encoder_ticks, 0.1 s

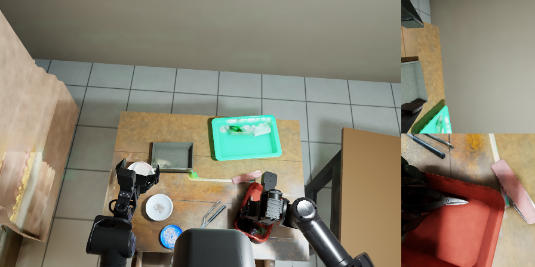R joints -11 -41 35 -102 -126 47 -71, 332 -152 23, 4 24 -97, -15 -96 -24, 39. L joints 23 9 4 -135 8 39 -6, 462 233 197, 95 -13 -29, -14 -99 0, 107. Camera 26 25 1342, 43 1 -90, 6 -100 1
1919,1583,2448,889,610,2586,1238,39,2308,2148,2095,516,2142,2494,1984,107

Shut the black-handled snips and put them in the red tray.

1917,1582,2449,894,614,2591,1246,54,2308,2148,2095,516,2142,2494,1984,107
